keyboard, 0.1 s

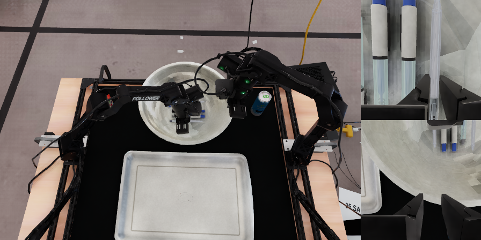R 177 812 448, -22 98 -1, 3 2 100, 18. L 23 1006 470, 22 97 -1, 0 -1 -100, 8. Camera 1024, 0 90 43, 100 0 0

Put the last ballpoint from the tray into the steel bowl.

R> x1 L> z13
